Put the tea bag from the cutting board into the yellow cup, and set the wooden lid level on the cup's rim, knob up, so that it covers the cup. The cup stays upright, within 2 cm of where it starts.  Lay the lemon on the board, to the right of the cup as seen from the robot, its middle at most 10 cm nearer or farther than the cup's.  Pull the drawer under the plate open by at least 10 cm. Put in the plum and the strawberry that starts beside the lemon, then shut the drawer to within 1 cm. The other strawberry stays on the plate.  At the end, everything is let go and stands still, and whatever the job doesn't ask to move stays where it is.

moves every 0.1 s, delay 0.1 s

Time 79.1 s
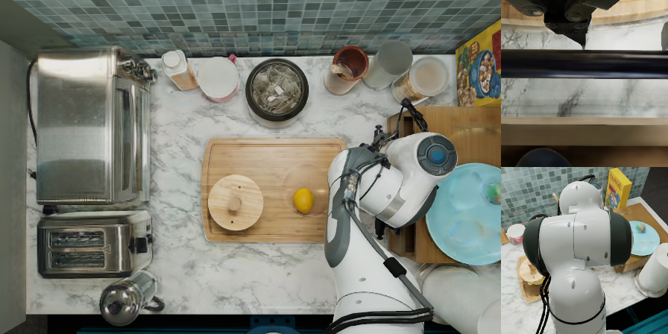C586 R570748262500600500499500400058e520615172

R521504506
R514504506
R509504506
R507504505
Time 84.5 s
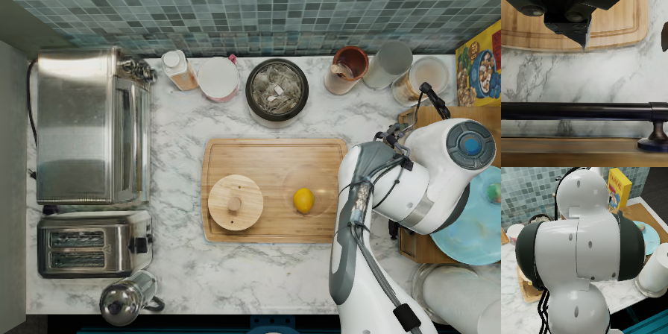C586 R568722263500600500500500400058e517608162

R501501501
R501501501
done
